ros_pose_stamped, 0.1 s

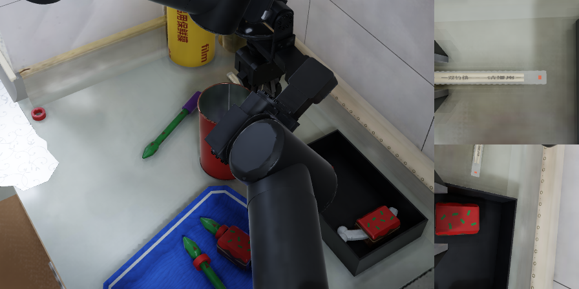R 521 40 66, 56 7 -82, 13 -99 0, 53. L 580 228 13, 0 -1 -100, -100 -1 0, 28. Camera 90 -409 829, 35 55 -76, 85 -53 0
right_pose: {position: {x: 0.5213, y: 0.0397, z: 0.0663}, orientation: {x: -0.953, y: -0.061, z: -0.297, w: 0.018}}
right_gripper: {position: 0.0526}
left_pose: {position: {x: 0.5797, y: 0.2279, z: 0.0127}, orientation: {x: 0.710, y: -0.704, z: 0.003, w: 0.004}}
left_gripper: {position: 0.0283}

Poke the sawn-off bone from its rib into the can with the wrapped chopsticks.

right_pose: {position: {x: 0.5213, y: 0.0397, z: 0.0663}, orientation: {x: -0.952, y: -0.061, z: -0.298, w: 0.018}}
right_gripper: {position: 0.0529}
left_pose: {position: {x: 0.5796, y: 0.2282, z: 0.0133}, orientation: {x: 0.710, y: -0.705, z: 0.003, w: 0.003}}
left_gripper: {position: 0.0000}
